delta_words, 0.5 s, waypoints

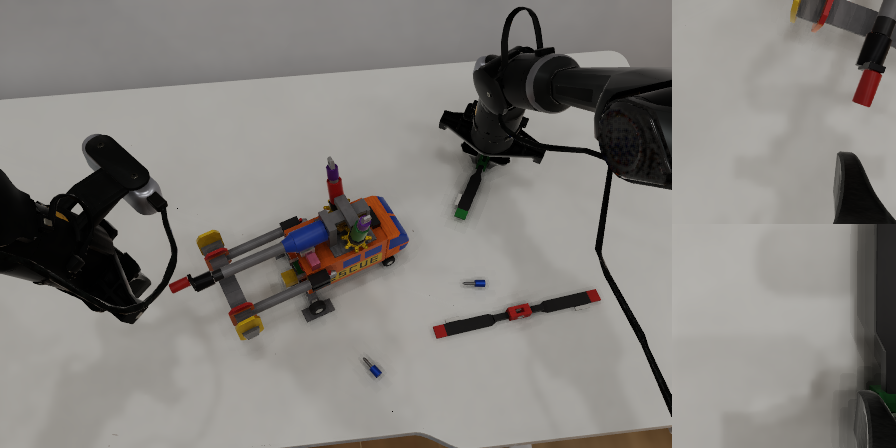R 219 703 536, 11 97 24, 90 1 -43, 14. L -206 531 259, 19 95 25, 73 3 -68, 25. Camera 718, 0 86 51, 100 0 0

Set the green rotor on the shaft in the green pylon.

R right 1 up 33 near 2 tipaway 0 close 10 L right 0 close 1
